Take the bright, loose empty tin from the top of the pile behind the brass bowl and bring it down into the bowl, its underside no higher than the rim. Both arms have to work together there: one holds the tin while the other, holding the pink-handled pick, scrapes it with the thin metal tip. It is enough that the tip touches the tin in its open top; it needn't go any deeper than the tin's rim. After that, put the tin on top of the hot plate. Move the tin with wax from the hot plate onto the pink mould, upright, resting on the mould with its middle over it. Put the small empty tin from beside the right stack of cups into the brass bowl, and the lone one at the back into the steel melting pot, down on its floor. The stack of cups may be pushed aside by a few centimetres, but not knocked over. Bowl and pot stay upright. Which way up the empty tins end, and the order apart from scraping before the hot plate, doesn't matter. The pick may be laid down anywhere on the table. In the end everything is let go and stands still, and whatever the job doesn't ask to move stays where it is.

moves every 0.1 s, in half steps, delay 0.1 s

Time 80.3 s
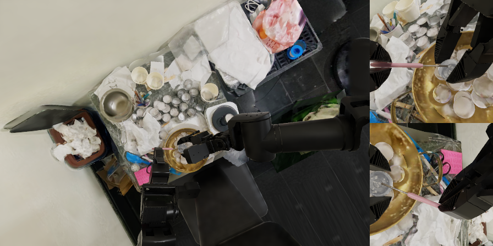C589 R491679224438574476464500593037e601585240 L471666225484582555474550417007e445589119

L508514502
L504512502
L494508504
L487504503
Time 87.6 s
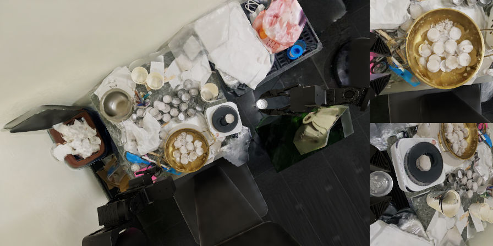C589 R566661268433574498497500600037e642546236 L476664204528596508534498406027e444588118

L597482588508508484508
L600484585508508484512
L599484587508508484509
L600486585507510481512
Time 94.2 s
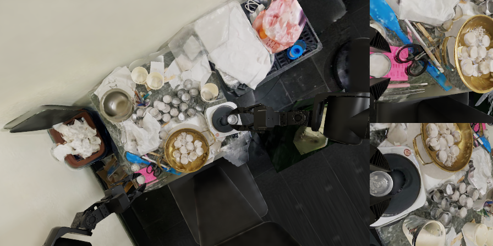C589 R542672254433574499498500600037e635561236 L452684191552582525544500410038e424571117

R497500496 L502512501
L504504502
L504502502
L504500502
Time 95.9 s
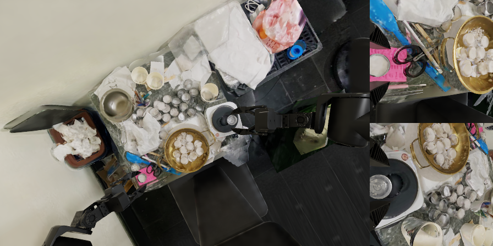C589 R542668253434575499500501600052e636558237 L453682192554580525544499410049e424571118

R454438537495534493500 L516422557498488468500
R442466547490548488500 L524430577499486457500
R429482551489554486500 L523438595500480451500
R425488558489556483500 L521440603500478448500
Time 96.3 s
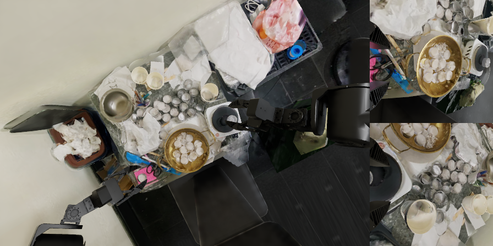C589 R534660260443582513530506595052e634558239 L458667204571564530550484415049e424573121

R424492560488558485505 L523444604500478446500
R428494566490560484505e408590505 L523444604500478446500
R432498562489560483506e394588497 L522444601498478447500
R432496559486560484500 L522442601498480447500
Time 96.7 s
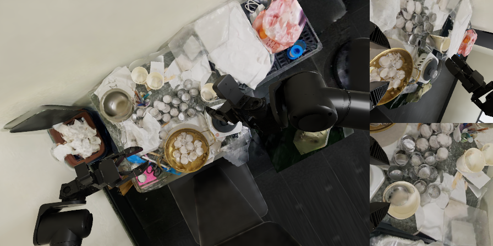C589 R520660271464590525569507572055e617574242 L464654224585532542552462423049e431584131

R435502561486558484500 L524442602499480445505
R434506563488558485500 L524442602497478445505
R446534562491546487500 L522448590498482452505
R452556563493532492500 L518454579499484457500e549528554
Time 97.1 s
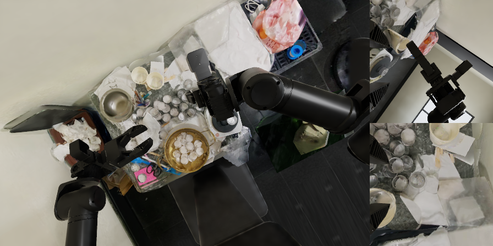C589 R509661281485595527591503542058e595586242 L469643243585502553545443431053e439592143

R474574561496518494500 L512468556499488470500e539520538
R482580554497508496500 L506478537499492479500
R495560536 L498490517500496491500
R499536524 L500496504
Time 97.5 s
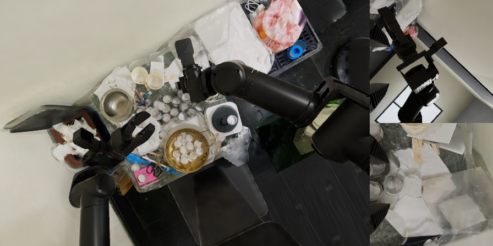C589 R500675292492597525596501528058e575585245 L472636254578484560536433435055e446596151

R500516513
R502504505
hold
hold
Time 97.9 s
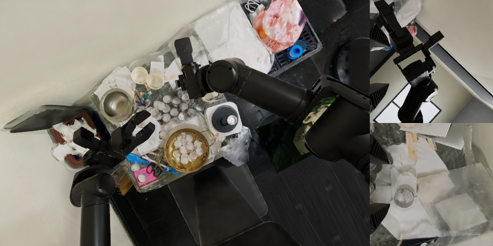C589 R500679295493597525596500527058e570584246 L472636255578483560535433435055e446596151

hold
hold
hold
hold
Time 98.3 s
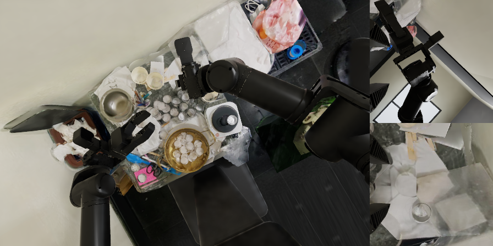C589 R500679295493597525596500527058e570584246 L472636255578483560536433435055e446596151

hold
R505500512504506500493
R512500524509512500493
R527504548517526502495
R540504572523536503500
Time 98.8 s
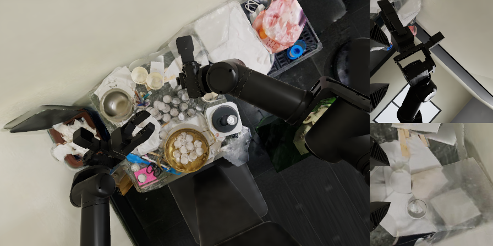C589 R501679298494596528597500523054e571585245 L472636255578483560536433435055e446596151

R543510569521538502500
R539516565521536502500
R522532536513522500500
R512546511504510500500
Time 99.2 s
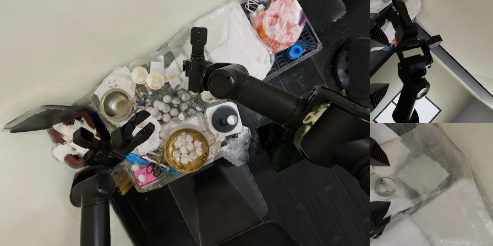C589 R508680313501589546600500497052e569587242 L472636255578483560535433435055e446596151

R507540504
R506532501
R504518500
R503510499
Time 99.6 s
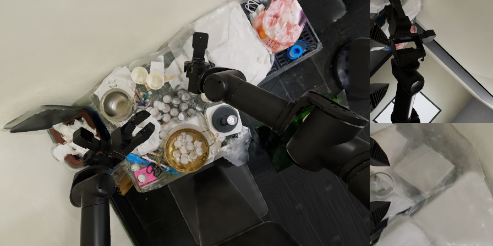C589 R510689314503588547600501493052e562586241 L472636255578483560535433435055e446596151

R502504501
hold
R500502500498500499476
R500502500498500499476
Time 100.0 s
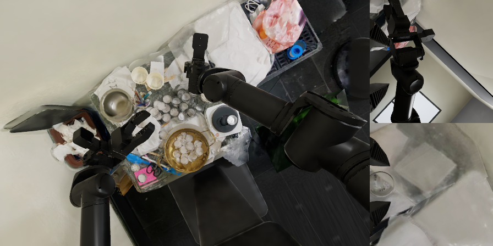C589 R510690315503588547600500493050e560585241 L472636255578483560535433435055e446596151

R498502499500500500482
R501502498500500500492
R502502496500500500492e504496506
R501502498500500500492
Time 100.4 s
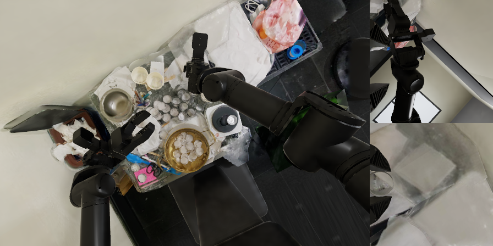C589 R509689315503588547600501492037e560585241 L472636255578483560535433435055e446596151

R504502500
hold
hold
hold
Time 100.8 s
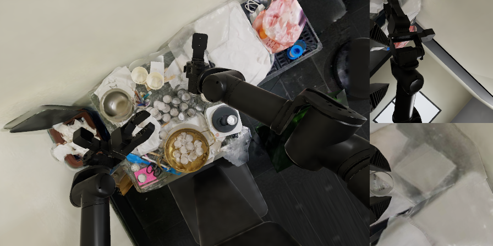C589 R510689315503588547600500493037e560585242 L472636255578483560535433435055e446596151

hold
hold
hold
hold
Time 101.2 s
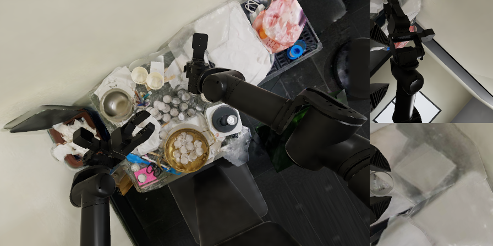C589 R510689315503588547600501493037e561585242 L472636255578483560535433435055e446596151

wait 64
R501486498 L497500505503498504500
R499472497 L495502511505496507500
R489444495497498510490 L492502521507494513500
R478420486493498519490 L488502528510492516500
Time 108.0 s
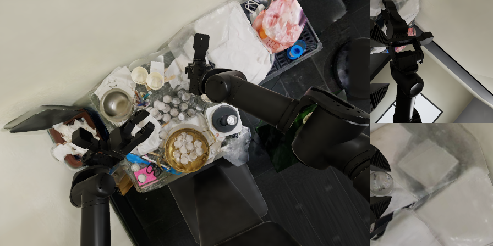C589 R511687312504589545600500493037e566586242 L471636256578484561539436434055e446596151

R468416475485500533490 L490498524510494512500
R455422461479500545490 L494498517505496507500
R456428455476502551490 L497500510
R452430453473502553490 L498498504
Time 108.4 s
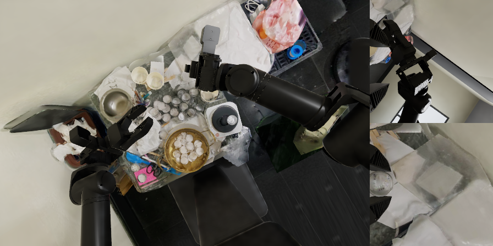C589 R505673303481593532597523491037e584587242 L469636260576487563546443432055e447596153

R453432451472500555490
R456432455473502553490
R459434452471502553490
R457434451472502555490
